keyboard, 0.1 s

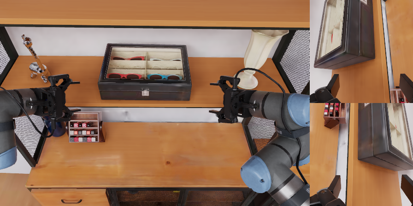R 203 597 567, -54 55 64, -1 -76 65, 88. L -248 599 567, 54 54 65, 0 77 -64, 88. Camera 1173, 1 74 67, 100 -2 0

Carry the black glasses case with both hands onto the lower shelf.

R> d1 s7 x1 L> a1 s7 x1
